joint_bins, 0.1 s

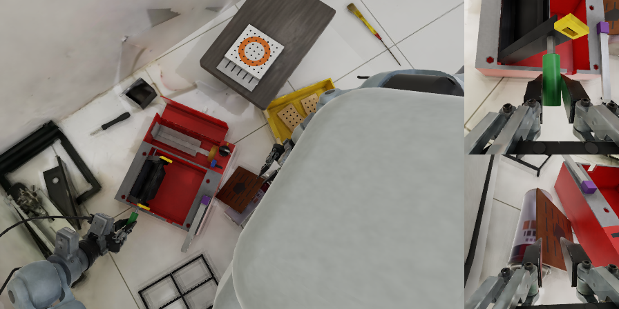R joints -106 48 18 96 -21 31 -29, 119 -136 113, 23 77 -59, 96 -9 27, 22. L joints 51 -46 -2 -87 2 23 75, 356 162 183, -10 -59 -80, -96 -16 23, 18. Camera 113 39 1200, 11 -17 -98, -85 -53 0

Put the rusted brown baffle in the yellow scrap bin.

127 128 128 128 128 129 128 54 128 128 128 128 128 128 128 0
